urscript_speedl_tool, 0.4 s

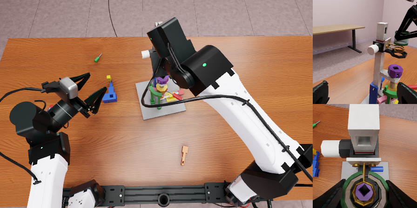R 28 466 340, -15 72 68, 98 0 22, 38. L -178 475 257, 65 0 76, 76 -1 -65, 70. Camera 795, 1 93 38, 100 -1 0

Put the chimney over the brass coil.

speedl(in_tool([-0.010, -0.006, 0.011, 0.01, 0.02, 0.01]), a=5) # right
rq_move(164) # right
speedl(in_tool([0.000, 0.000, 0.000, 0.00, 0.00, 0.00]), a=5) # left
rq_move(59) # left
